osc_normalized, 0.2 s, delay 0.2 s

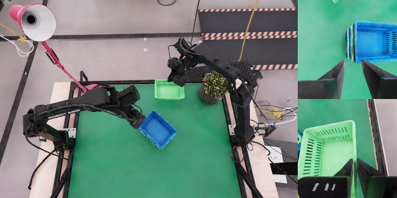R 315 -98 133, -20 57 -80, 96 -4 -27, 5. L 90 84 219, 4 -40 -92, -68 -68 26, 27. Camera -145 17 967, 38 0 -92, -2 -100 -1

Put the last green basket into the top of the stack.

[-0.078, 0.009, 0.122, 0.000, -0.003, -0.105, 1.00, 0.007, 0.026, -0.014, 0.000, -0.013, 0.004, 0.29]
